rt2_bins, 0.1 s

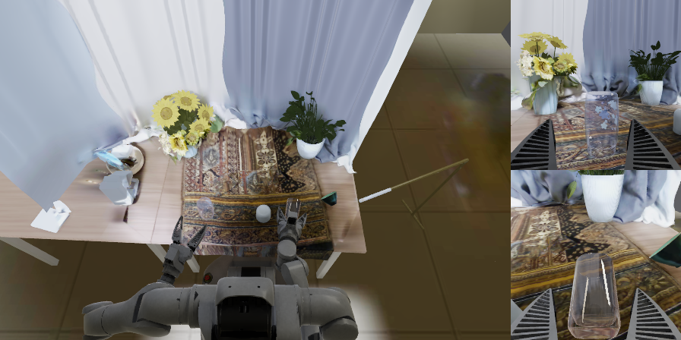R 487 -194 35, 81 -18 -56, -21 -98 0, 114. L 415 252 84, 95 -31 4, -31 -95 -1, 109. Camera -129 -27 1365, 54 0 -84, 0 -100 0

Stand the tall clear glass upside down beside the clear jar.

0 128 129 128 128 128 128 14 128 128 128 128 128 128 21
